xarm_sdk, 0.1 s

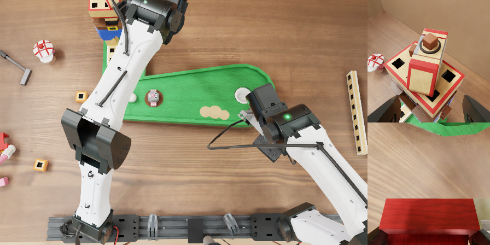R 222 -220 116, 16 -30 -94, 67 -67 33, 66. L 511 161 288, 62 61 -50, 70 -71 0, 56. Camera 32 22 907, 28 1 -96, -1 -100 -1
right.set_servo_cartesian([222.2, -220.4, 115.9, 160.6, 5.2, 43.1])
right.set_gripper_position(569)
left.set_servo_cartesian([511.2, 160.7, 287.6, -179.5, -60.0, 44.0])
left.set_gripper_position(479)

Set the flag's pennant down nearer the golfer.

right.set_servo_cartesian([207.7, -203.3, 111.2, 162.4, 9.9, 46.9])
right.set_gripper_position(457)
left.set_servo_cartesian([511.2, 160.7, 287.7, -179.7, -60.0, 44.2])
left.set_gripper_position(480)
